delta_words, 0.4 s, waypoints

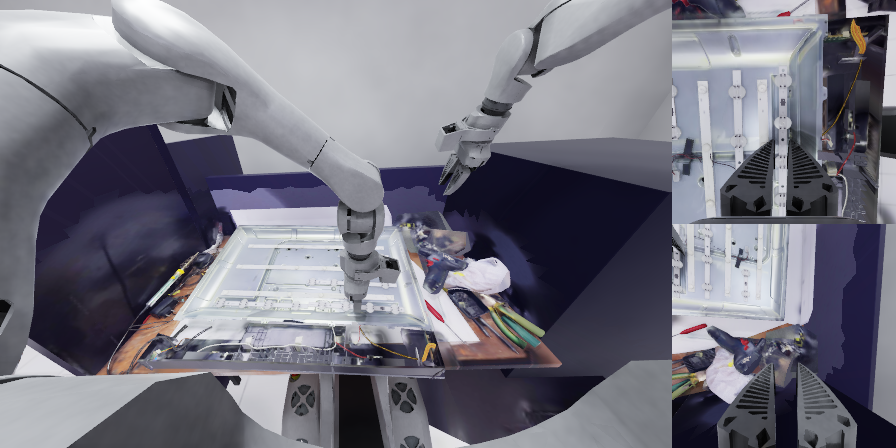R 356 219 604, 0 90 44, 0 -44 90, 38. L 40 498 373, -1 99 17, -8 17 -98, 24. Base. Camera 565, -2 50 87, 100 5 0

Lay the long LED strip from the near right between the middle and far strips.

R tipaway 0 open 1 L right 0 tipaway 0 close 13 B500500500
